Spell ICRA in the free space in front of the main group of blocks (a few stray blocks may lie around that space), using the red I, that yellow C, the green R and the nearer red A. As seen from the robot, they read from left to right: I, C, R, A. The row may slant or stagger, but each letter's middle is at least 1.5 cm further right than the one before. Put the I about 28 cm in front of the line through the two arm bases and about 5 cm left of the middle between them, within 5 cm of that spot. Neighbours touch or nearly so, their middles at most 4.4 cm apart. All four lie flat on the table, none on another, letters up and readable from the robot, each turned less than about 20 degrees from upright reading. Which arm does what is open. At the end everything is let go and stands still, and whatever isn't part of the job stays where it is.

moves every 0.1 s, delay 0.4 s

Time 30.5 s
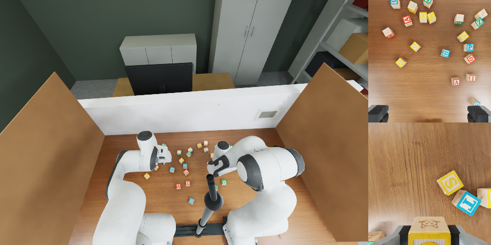C551 R551774367501600500510500599030e569630306 L450719349500600496600500502078e452630237

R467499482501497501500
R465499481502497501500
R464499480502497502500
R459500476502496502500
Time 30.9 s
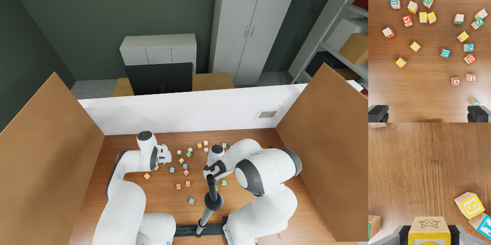C551 R542774360501600499508501600030e566629303 L450719349500600496600500502078e452630237

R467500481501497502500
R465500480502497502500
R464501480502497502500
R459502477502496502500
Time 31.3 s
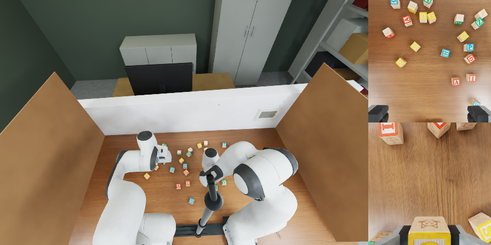C551 R531774354502600499504501600030e562629301 L450719349500600496600500502078e452630237

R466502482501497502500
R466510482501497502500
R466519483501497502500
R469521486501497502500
